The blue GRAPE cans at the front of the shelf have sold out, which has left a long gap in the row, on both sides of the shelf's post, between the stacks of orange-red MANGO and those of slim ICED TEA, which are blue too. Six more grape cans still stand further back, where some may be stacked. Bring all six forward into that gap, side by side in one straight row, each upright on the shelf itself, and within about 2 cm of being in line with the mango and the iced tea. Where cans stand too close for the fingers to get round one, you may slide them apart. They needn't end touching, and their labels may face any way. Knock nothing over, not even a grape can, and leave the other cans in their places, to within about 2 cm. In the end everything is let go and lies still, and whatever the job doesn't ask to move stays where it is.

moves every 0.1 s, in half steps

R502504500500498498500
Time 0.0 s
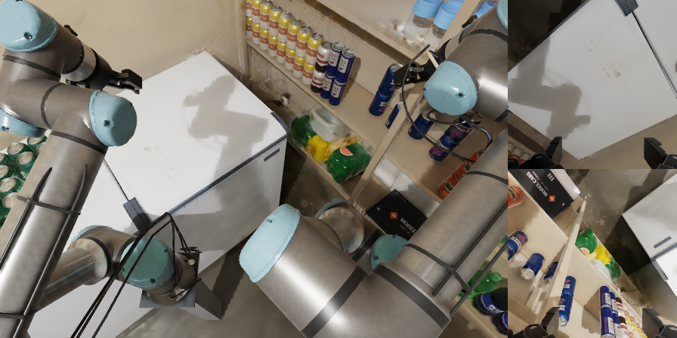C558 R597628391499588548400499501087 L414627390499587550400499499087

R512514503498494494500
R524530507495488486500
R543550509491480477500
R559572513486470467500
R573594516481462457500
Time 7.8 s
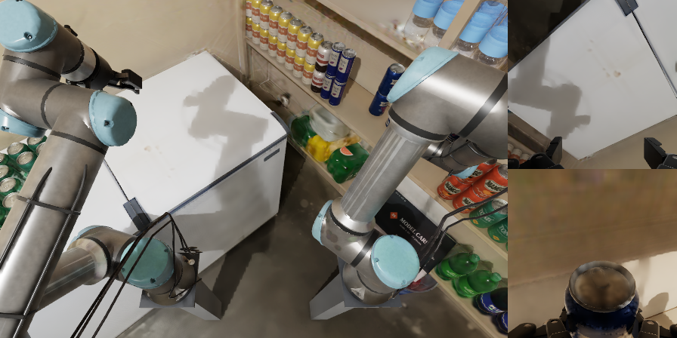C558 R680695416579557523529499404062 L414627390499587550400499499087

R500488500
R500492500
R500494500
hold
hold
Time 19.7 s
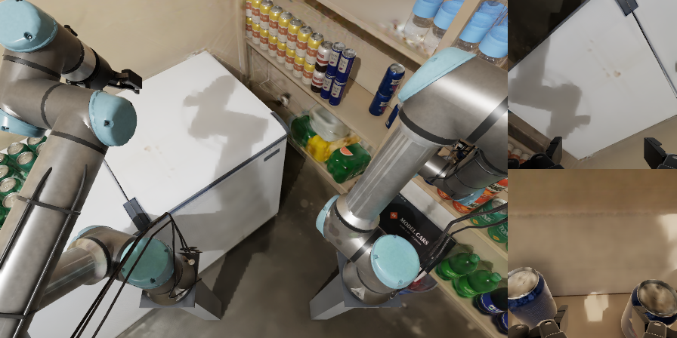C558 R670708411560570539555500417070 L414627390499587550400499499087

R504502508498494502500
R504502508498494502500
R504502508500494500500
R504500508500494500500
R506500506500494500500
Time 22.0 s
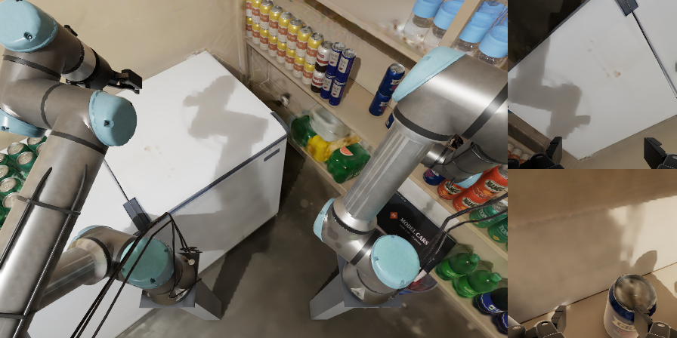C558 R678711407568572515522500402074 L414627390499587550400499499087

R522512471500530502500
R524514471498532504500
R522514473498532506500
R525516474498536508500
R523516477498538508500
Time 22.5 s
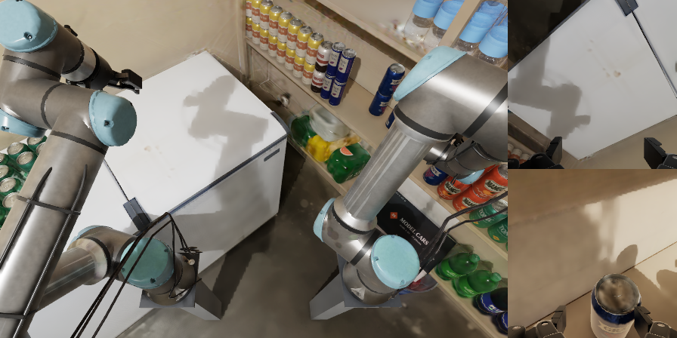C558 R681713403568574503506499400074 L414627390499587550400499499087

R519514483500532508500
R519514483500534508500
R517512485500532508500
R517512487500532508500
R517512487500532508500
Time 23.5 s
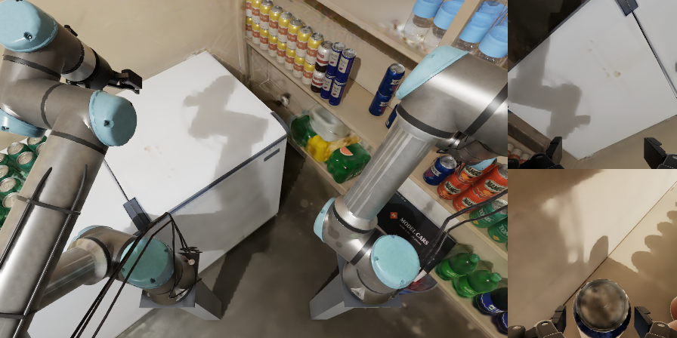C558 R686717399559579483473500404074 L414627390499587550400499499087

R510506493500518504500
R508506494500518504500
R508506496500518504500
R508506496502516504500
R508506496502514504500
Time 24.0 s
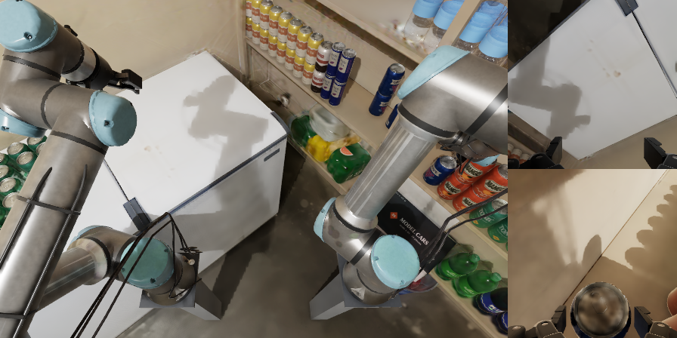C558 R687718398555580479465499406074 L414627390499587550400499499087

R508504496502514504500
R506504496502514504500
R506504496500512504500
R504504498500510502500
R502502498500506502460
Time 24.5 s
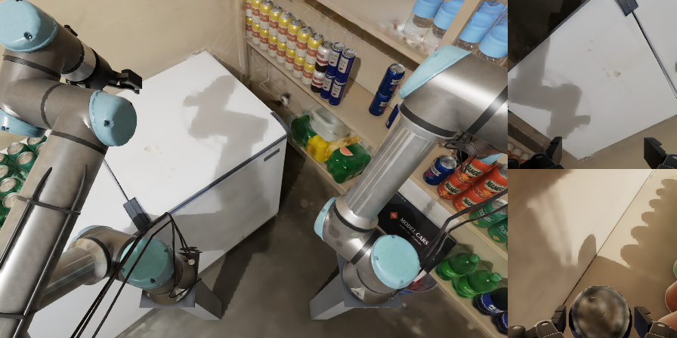C558 R688719397552582476459499409074 L414627390499587550400499499087

R502502500500504500460
R500500500500502500460
hold
R500500500500500500460
R500500500500500500460
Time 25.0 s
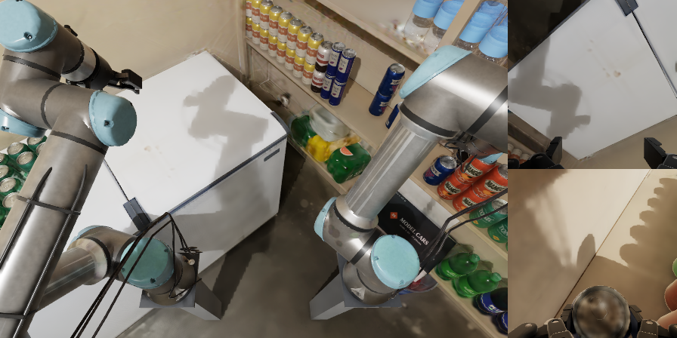C558 R688719397552582475458499409060 L414627390499587550400499499087

R500500500500500500460
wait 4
R500498500
hold
hold
R500496500
R500492500
R500488500
R500488500
R502490500
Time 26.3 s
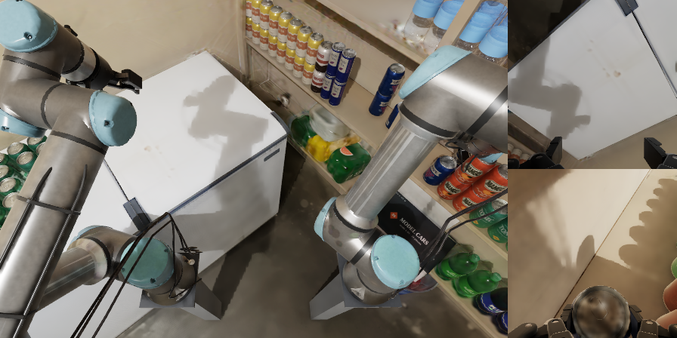C558 R688718397552582475458499409060 L414627390499587550400499499087

R502492500
R502496502
R502496502
hold
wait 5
R492502504500484500490
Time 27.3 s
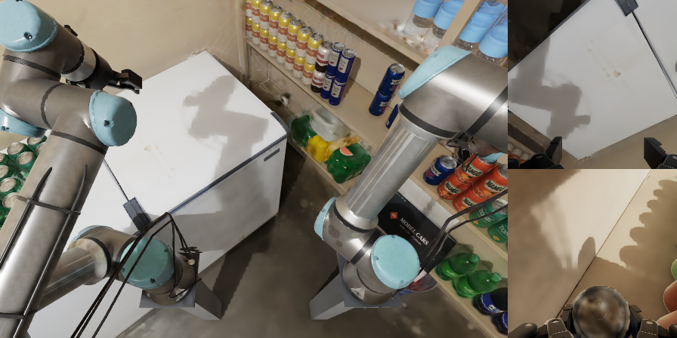C558 R689717397552582475458499409060 L414627390499587550400499499087

R485504511500468500490
R477504515500452500490
R471506520500442500490
R467504522500436500490
R465502522500434500490
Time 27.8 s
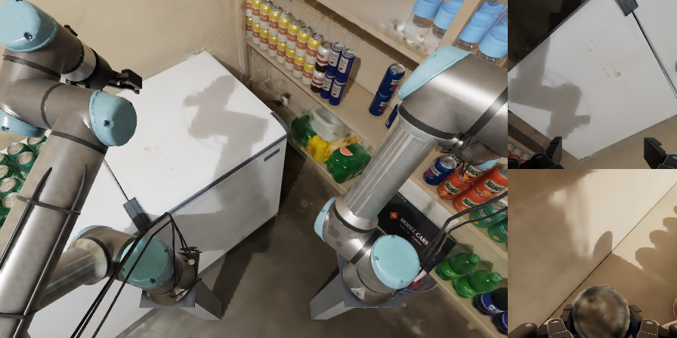C558 R686718400556582488480499402060 L414627390499587550400499499087

R465500522500434498490
R465500524500436498490
R465498522500438498490
R463498522500440500490
R463496522500442500490
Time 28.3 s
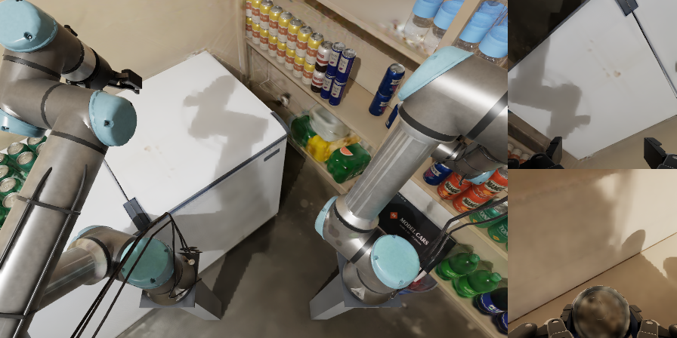C558 R681717404557582508514500401060 L414627390499587550400499499087

R463496522500444500490
R463494522500446500490
R463492520500448500490
R461490520500450500490
R459488520500450500490
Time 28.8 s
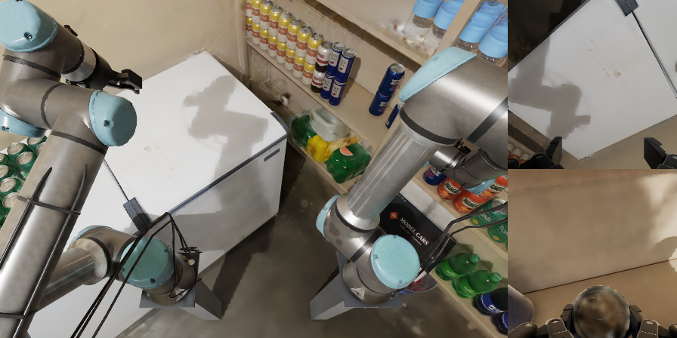C558 R676716407553582522538500408060 L414627390499587550400499499087

R463488518500458498490
R461488518500462498490
R459490516500468500490
R463492514500474500490
R461494510500484500490
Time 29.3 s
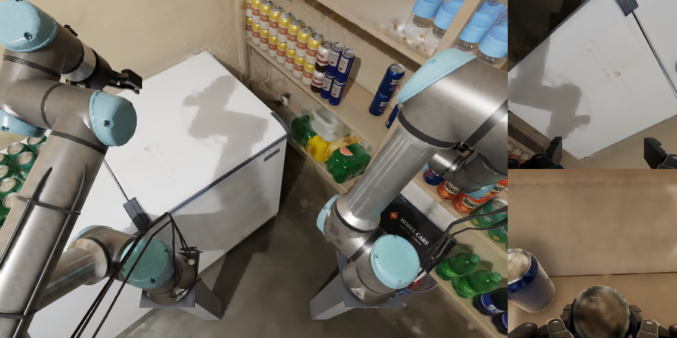C558 R669714410547582533557500418060 L414627390499587550400499499087

R458498508500494500490
R454502507500502500490
R450502505500506500490
R450504503500508500490
R452504501500508500490
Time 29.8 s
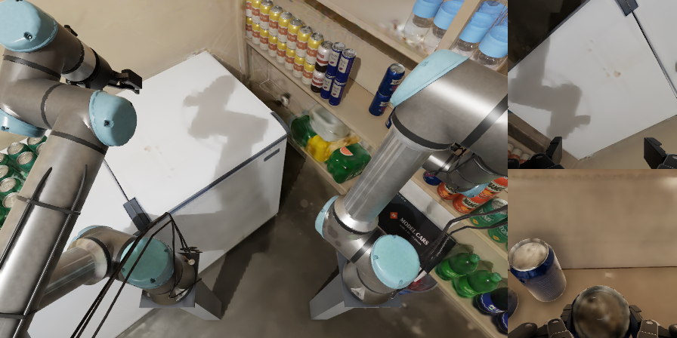C558 R663714411547582533557500418060 L414627390499587550400499499087

R456504497
R459504488
R461506478
R469506476
R472508470498502500490
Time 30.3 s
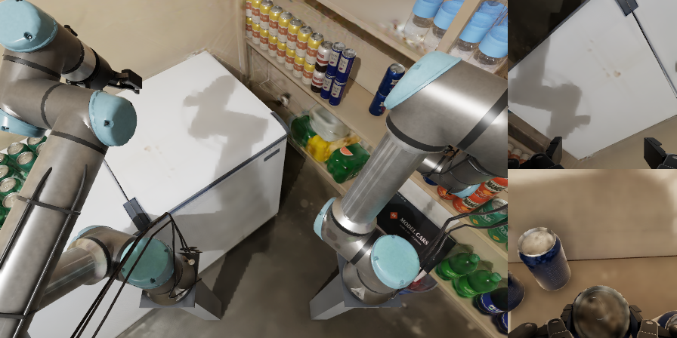C558 R657715409548582532555500417060 L414627390499587550400499499087

R476510465
R480510467
R484510473
R489512479
R491514485
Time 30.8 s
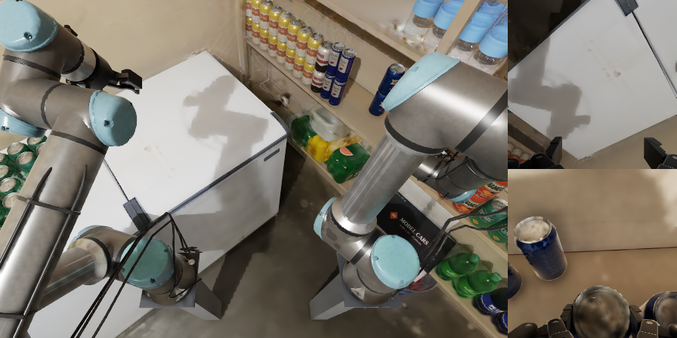C558 R654716405548582531555499416060 L414627390499587550400499499087

R493516490
R496516494
R496514496
R498510496500502500514
R498508496500502500511
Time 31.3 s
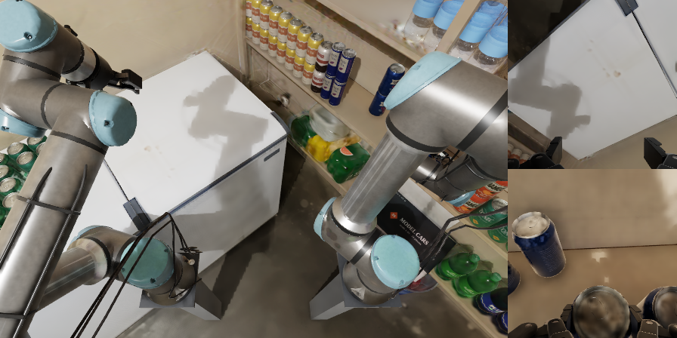C558 R654717404549582531555499416060 L414627390499587550400499499087

R498506498500502500511
R498504498500500500511
R494490496500498500509
R492478494500494500500
R490466495500492500500
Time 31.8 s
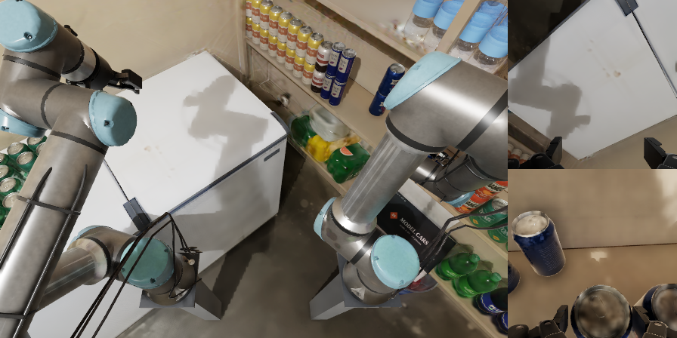C558 R653717404549582531555499416071 L414627390499587550400499499087

R488458493500492500500
R488454493500490500500
R490464495500492500500
R490462495500484500500
R488462495500478502500
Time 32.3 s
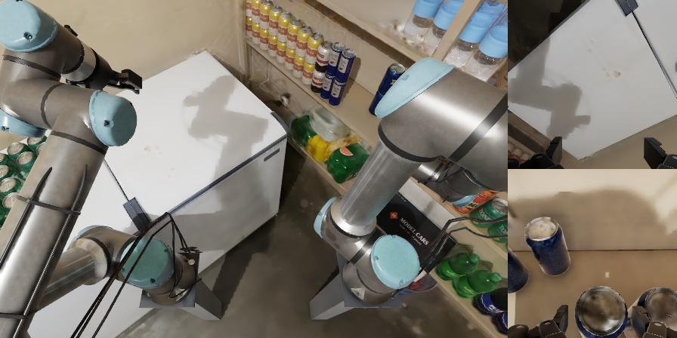C558 R652711403547582534559499419071 L414627390499587550400499499087

R492468494500480502500
R494476496500484500500
R496486498500490500500
R498492498
R498496500
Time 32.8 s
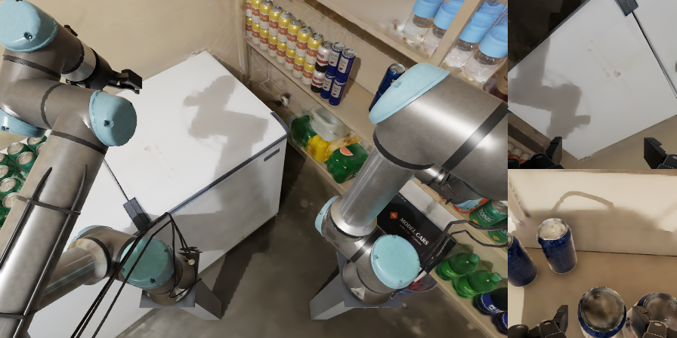C558 R651708402544582537565499424071 L414627390499587550400499499087

R500496500
hold
R509496519502494498500
R532494570508484496500
R558494633515468489500
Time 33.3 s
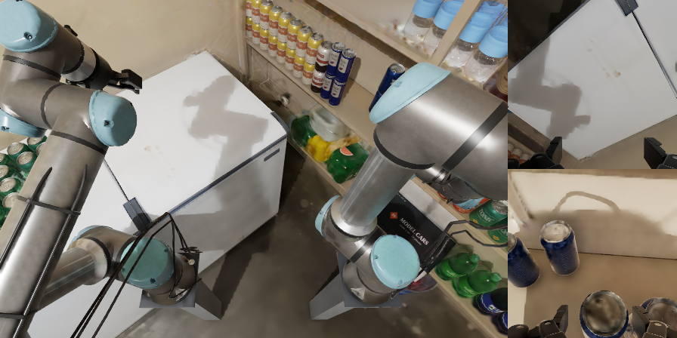C558 R652707405543581539567500426071 L414627390499587550400499499087

R577498686521456483500
R581506708525450478500
R567510682521456481500
R546512630515468485500
R525510581510480491500
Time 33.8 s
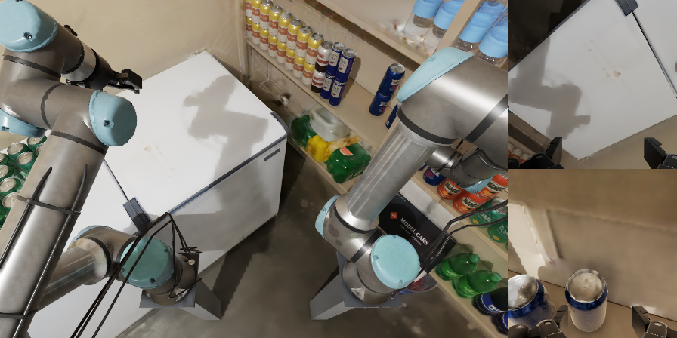C558 R662708431540572557582500443071 L414627390499587550400499499087

R513506543506490494500
R505504522504496498500
R503502512
R500502506
hold
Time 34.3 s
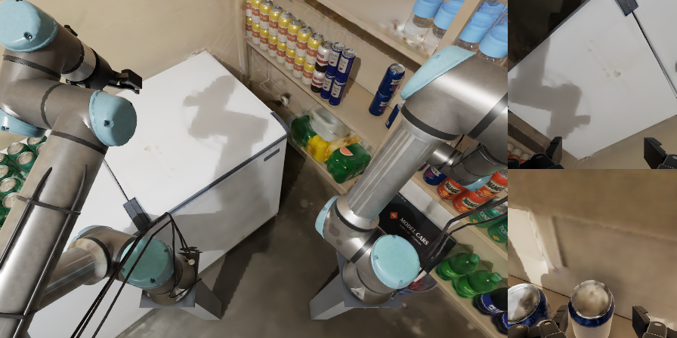C558 R663708435539570559584500445071 L414627390499587550400499499087

hold
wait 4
R500508506498504500500
R501518516498508500500
R501524524498512500500
R501524524500512500500
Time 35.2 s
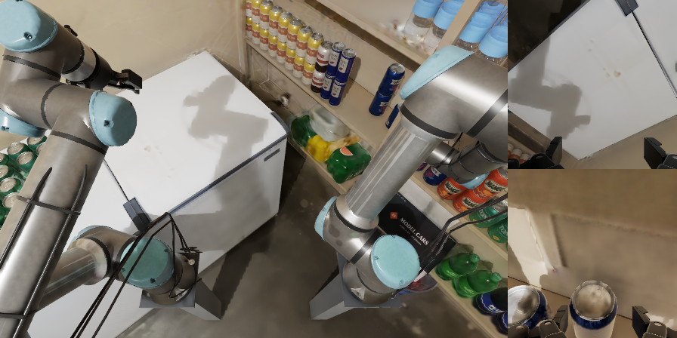C558 R663710437541571558582500443071 L414627390499587550400499499087

R503526524500510500500
R505526522500508500500
R507526522
R509526519
R509524517
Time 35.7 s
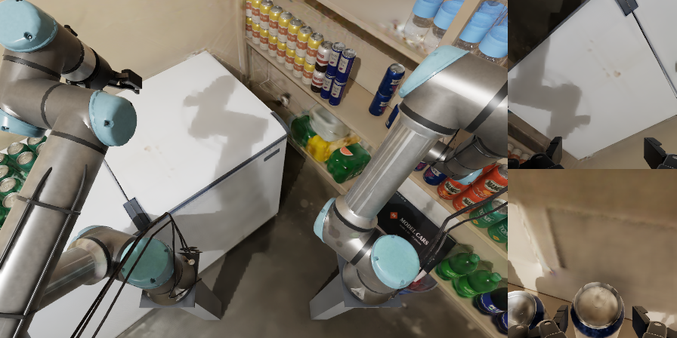C558 R664714440543571556580500440071 L414627390499587550400499499087

R509522515
R507520516500502498500
R507518514
R507516512
R507514512
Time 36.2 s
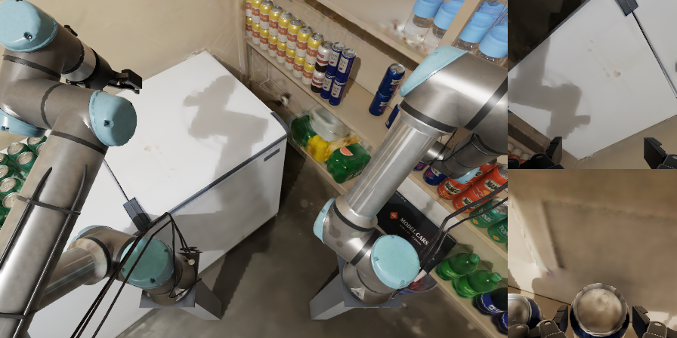C558 R665717442544571556579499439071 L414627390499587550400499499087

R505512510
R504508508500502500460
R502506506500502500460
R502502504500502500460
hold
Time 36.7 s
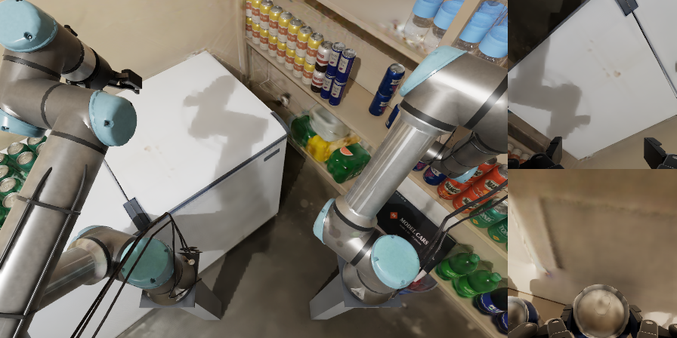C558 R666718443544571555579499438060 L414627390499587550400499499087

R500500500500500500460
R500498500500500500460
R500486500500500500460
R500474500
R500472500
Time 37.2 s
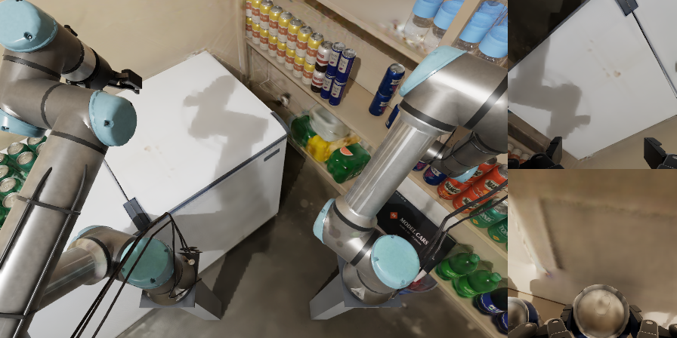C558 R666717443544571555578499438060 L414627390499587550400499499087

R502474500
R502480500
R502488500
R502490500
R500492500
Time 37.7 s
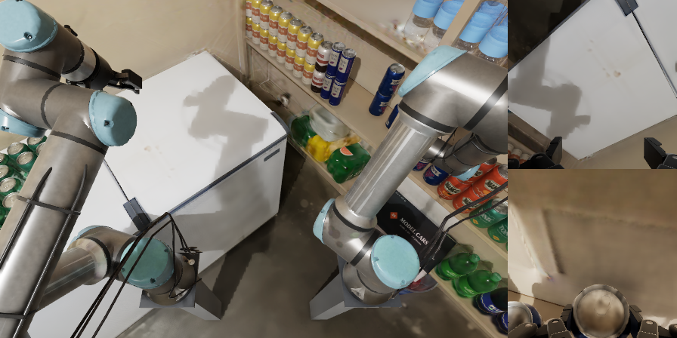C558 R666715443544571555578499438060 L414627390499587550400499499087

R502494500
R502496500
R500498500
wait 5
R491500490500490502490
R483500483500482502490
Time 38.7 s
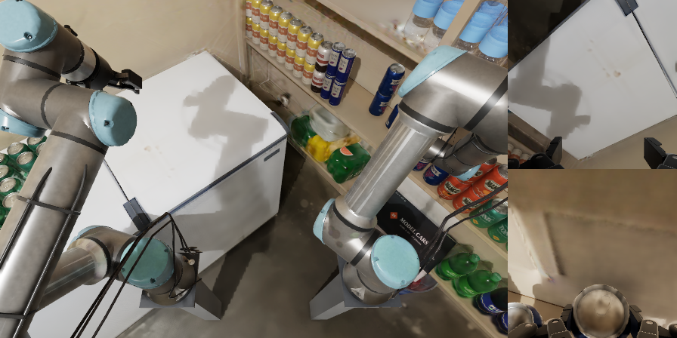C558 R665714443544571556579499439060 L414627390499587550400499499087

R476500473500474500490
R476500475500474500490
R474498471500470500490
R472498470500466500490
R474498471500466500490
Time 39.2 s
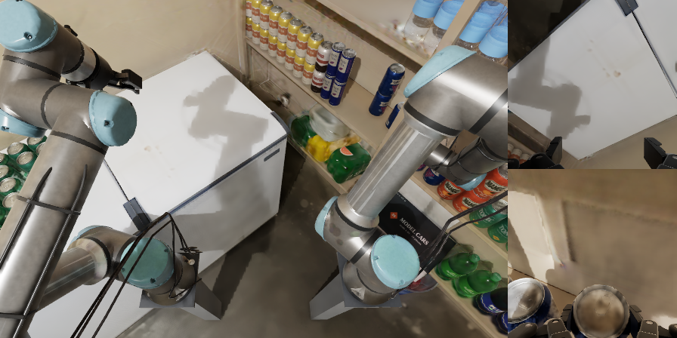C558 R662714439535571562587499451060 L414627390499587550400499499087

R472498470500462500490
R470498470500458500490
R474498471500462500490
R472498470500460500490
R470500468500456500490
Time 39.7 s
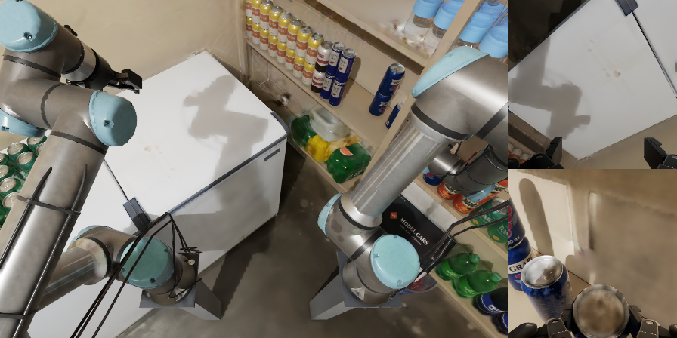C558 R657714434521571567595499470060 L414627390499587550400499499087

R472500470500460500490
R472500468500456500490
R470498468502454500490
R474498469502458502490
R470498470502460502490
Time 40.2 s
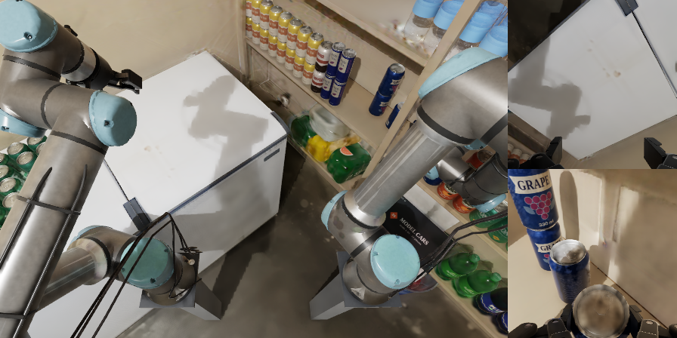C558 R653714430505571571600499493060 L414627390499587550400499499087

R468498470500462502490
R464498470500462500490
R470498474500468500490
R468500474500470500490
R466500474500472500490
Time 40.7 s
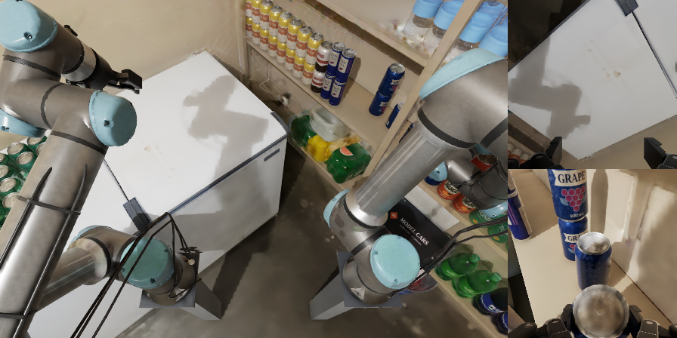C558 R648714426492571570599499511060 L414627390499587550400499499087

R462500474500472500490
R460500472500472500490
R467500478500478500490
R469504480500480502490
R469506480500480502490
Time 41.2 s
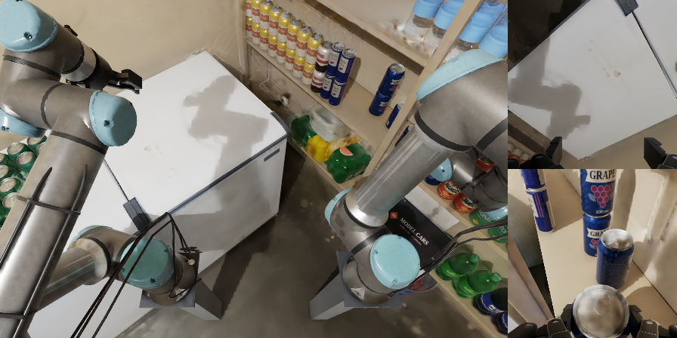C558 R643714422483571569597499524060 L414627390499587550400499499087

R475514483500484502490
R479518485500488500490
R485520491500492500490
R492520494
R496518496
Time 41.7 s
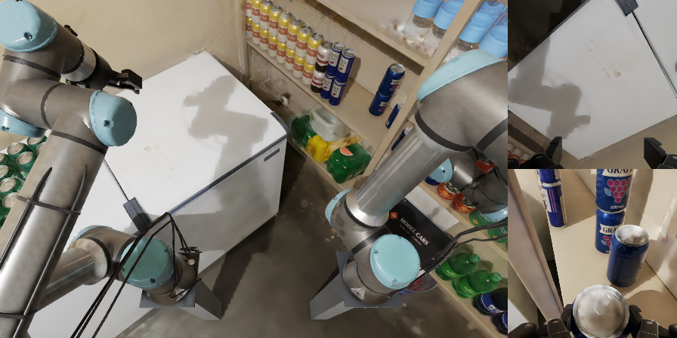C558 R640716420479571568595499530060 L414627390499587550400499499087

R498514498
R500510498500500502514
R500508500500500502510
R500504500500500502510
R500502500500500500510
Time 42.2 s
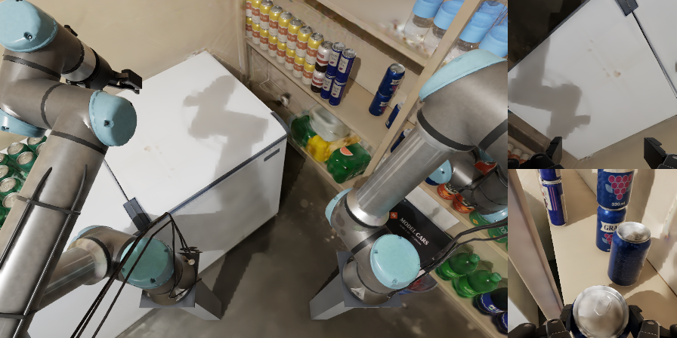C558 R640717420478570568595500531066 L414627390499587550400499499087

R502492492500502500509
R505482484
R507474478500504500500
R506468474
R506464472500506500500
